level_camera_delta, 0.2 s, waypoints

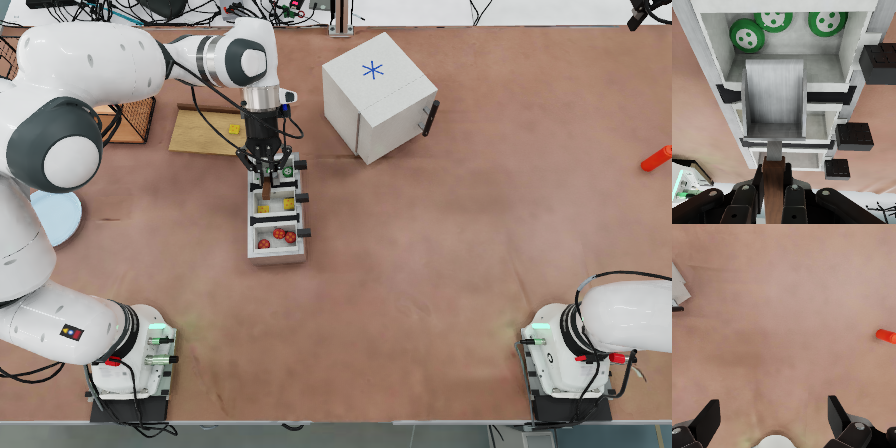R 558 542 566, 0 100 -4, 100 0 8, 89. L -171 891 438, 2 73 -69, 100 4 6, 19. Camera 1044, 0 94 34, 100 0 0

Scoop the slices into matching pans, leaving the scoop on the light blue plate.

L505495496498497497481
